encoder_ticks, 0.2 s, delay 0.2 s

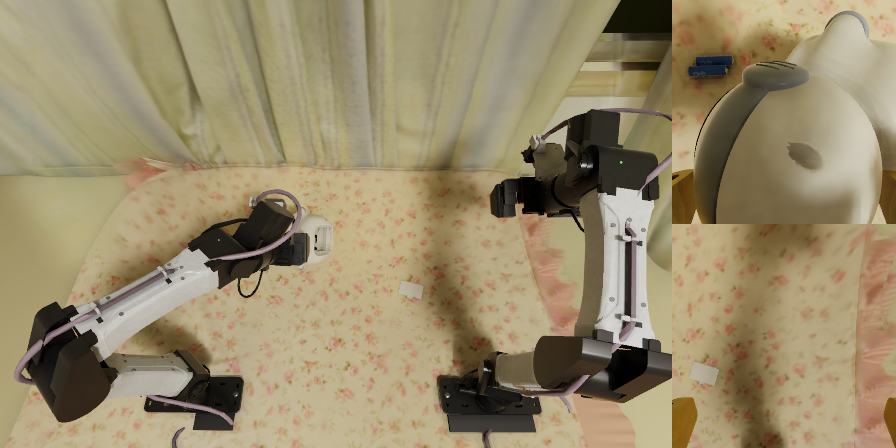R joints -12 77 97 -83 -6 -12, 279 -349 297, 47 2 -88, 3 -100 -1, 94. L joints -42 71 56 -38 -19 -32, 278 134 162, 64 -13 -76, -9 -99 9, 87. Camera -169 -1 877, 57 1 -82, 1 -100 -1
1913,2925,3149,1108,1976,1912,94,1568,2859,2681,1614,1833,1680,87

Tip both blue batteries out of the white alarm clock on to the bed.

1913,2925,3149,1108,1976,1912,94,1530,2800,2599,1655,1893,1406,47
